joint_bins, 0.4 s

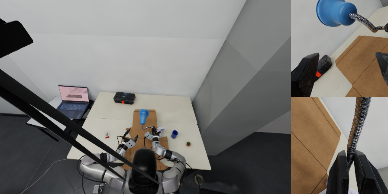R joints -54 -38 60 -19 22 53 -43, 399 -60 146, 98 15 -10, 17 -53 83, 10. L joints -69 96 -87 -51 -42 0 48, 299 98 233, 90 -44 1, -33 -70 -63, 73. Camera -79 -15 1034, 69 4 -72, 5 -100 0

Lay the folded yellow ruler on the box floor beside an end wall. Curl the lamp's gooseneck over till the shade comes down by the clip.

119 166 145 173 110 165 101 0 133 80 158 130 59 148 173 231
